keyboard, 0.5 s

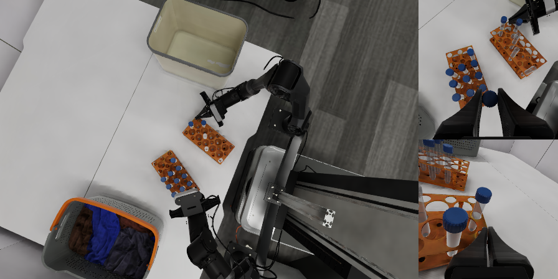R -34 962 216, -83 40 -38, -51 -28 81, 0. L -46 799 -84, -17 81 56, 96 1 28, 20. Camera 1033, 1 99 12, 100 -1 0

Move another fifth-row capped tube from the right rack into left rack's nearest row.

R> f1 L> d1 f38 s9 q1 x12
